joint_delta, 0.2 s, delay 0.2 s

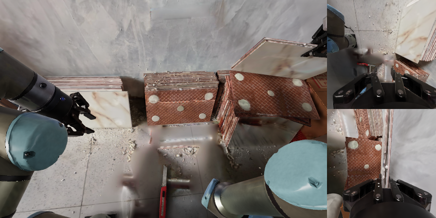R joints 49 -85 68 -92 -79 61, 566 -559 498, 37 -5 -93, 92 -15 37, 18. L joints 72 -112 102 -85 -108 72, 350 256 401, 0 -31 -95, 100 0 0, 46. Camera 128 49 869, 49 -7 -87, -8 -100 4

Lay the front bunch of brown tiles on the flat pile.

R501495518482500498519 L500500500500500500501
